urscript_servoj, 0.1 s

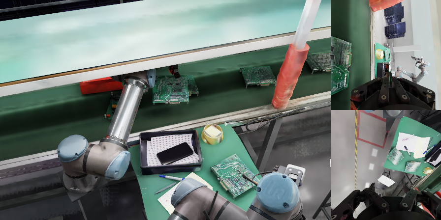R joints -71 -53 -112 -77 83 17, 368 -366 416, 48 3 -88, -1 100 2, 88. L joints -48 -165 -32 38 -58 83, 586 468 170, -25 -92 -30, -13 -27 95, 4. Camera -145 -543 1292, 37 56 -74, 84 -55 0
servoj([-1.2443, -0.9208, -1.9623, -1.3517, 1.4460, 0.3038]) # right
rq_move(0) # right
servoj([-0.8453, -2.8868, -0.5559, 0.6585, -1.0071, 1.4422]) # left
rq_move(242) # left

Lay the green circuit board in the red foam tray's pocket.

servoj([-0.6308, -2.8738, -0.5809, 0.7123, -0.9039, 1.3914]) # left
rq_move(254) # left
